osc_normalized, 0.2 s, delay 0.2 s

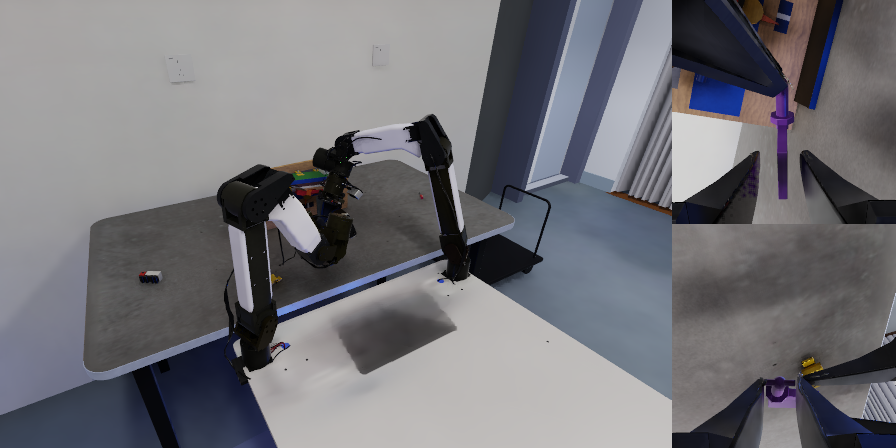R 283 -12 127, -15 50 -85, -95 16 27, 15. L 258 31 114, 95 -15 -26, -29 -26 -92, 22. Camera -577 430 666, 75 -43 -49, -50 -87 0

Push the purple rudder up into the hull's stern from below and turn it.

[0.000, 0.000, 0.000, 0.000, 0.000, 0.000, 1.00, 0.012, -0.003, -0.003, 0.000, 0.000, 0.000, 0.52]
